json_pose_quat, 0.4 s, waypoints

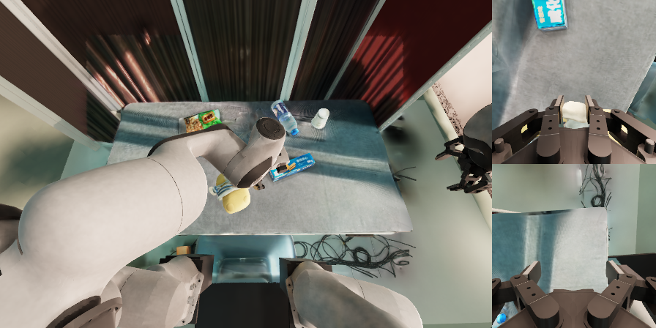R 331 -585 320, -1 -3 -100, -100 0 1, 85. L 349 -25 161, -4 11 -99, -95 -31 1, 28. Camera 108 -22 864, 40 3 -92, 3 -100 -2
{"right": {"position": [0.331, -0.585, 0.320], "rotation": [0.014, 0.708, -0.706, 0.008], "gripper": 0.085}, "left": {"position": [0.349, -0.025, 0.161], "rotation": [0.033, -0.806, 0.588, 0.050], "gripper": 0.028}}

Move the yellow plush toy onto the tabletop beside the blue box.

{"right": {"position": [0.336, -0.632, 0.318], "rotation": [0.014, 0.711, -0.703, 0.004]}, "left": {"position": [0.352, -0.095, 0.161], "rotation": [0.049, -0.746, 0.662, 0.053], "gripper": 0.001}}
